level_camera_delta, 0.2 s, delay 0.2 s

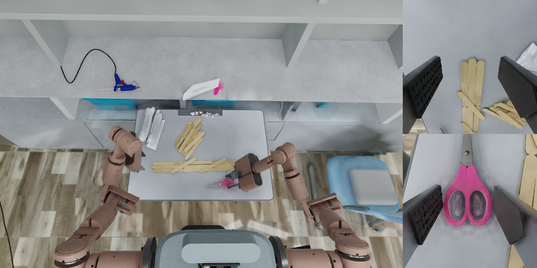R 165 1284 334, -50 86 -8, -17 0 99, 52. L -253 1209 405, 10 99 0, -4 0 100, 59. Camera 1311, 2 91 42, 100 -2 0

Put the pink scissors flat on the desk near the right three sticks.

R501503500500501500519 L500500500500500500501
